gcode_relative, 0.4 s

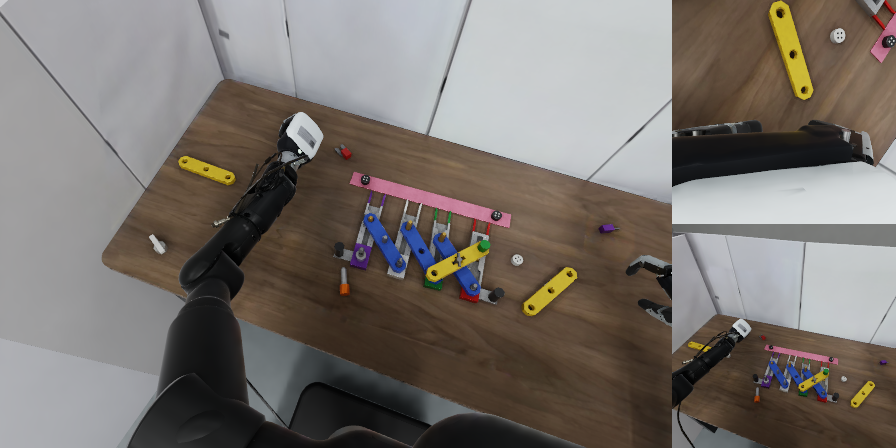R 417 -348 135, 16 32 -94, 79 53 31, 43, tips -48 127 170, -44 186 167, -39 122 101, -55 121 97, -76 122 92. L 598 390 17, 27 56 -78, 91 -42 0, 17, tips 28 138 174, 26 172 173, 27 120 107, 46 120 106, 67 124 106. Camera 56 99 807, 42 13 -90, 31 -95 0

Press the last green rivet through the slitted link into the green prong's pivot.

T1 G91 G1 X0.0 Y0.0 Z0.0 A0.0 B0.0 C0.0 S43.5
T2 G91 G1 X-42.0 Y-67.6 Z37.0 A-13.7 B6.6 C-2.1 S0.0
